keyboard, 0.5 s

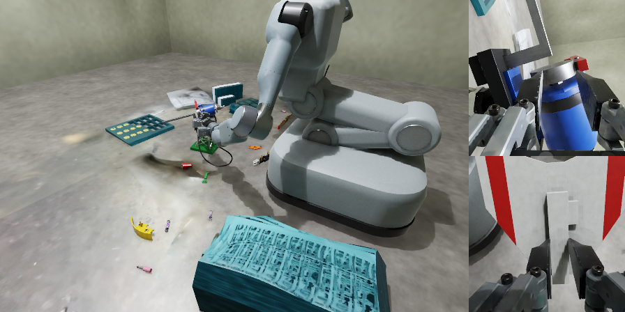R 226 435 1402, -19 75 -64, -97 -4 25, 17. L -191 533 1244, -47 3 88, 8 -99 8, 30. Camera 770, 0 54 84, 100 -1 0

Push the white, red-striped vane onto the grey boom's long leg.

R> a23 r52 w3 k11 e12 l1 x17 L> d41 r20 s6 k7 e4 j14
